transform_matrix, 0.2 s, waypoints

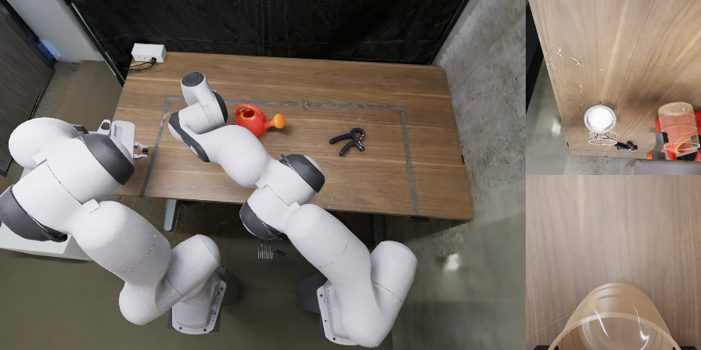R 553 265 108, -1 -2 -100, 100 -8 -1, 58. L 404 459 187, 14 -86 -50, 99 17 0, 9. Camera -35 25 1100, 38 2 -92, 6 -100 0
right matrix: 0.075 0.997 -0.014 0.553 0.997 -0.075 -0.024 0.265 -0.025 -0.013 -1.000 0.108; gripper: 0.058
left matrix: -0.086 0.986 0.144 0.404 0.490 0.167 -0.855 0.459 -0.867 -0.003 -0.498 0.187; gripper: 0.009

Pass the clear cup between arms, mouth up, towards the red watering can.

right matrix: 0.013 1.000 -0.004 0.559 1.000 -0.013 -0.002 0.269 -0.003 -0.004 -1.000 0.082; gripper: 0.056
left matrix: -0.088 0.986 0.144 0.404 0.490 0.168 -0.855 0.459 -0.867 -0.005 -0.498 0.187
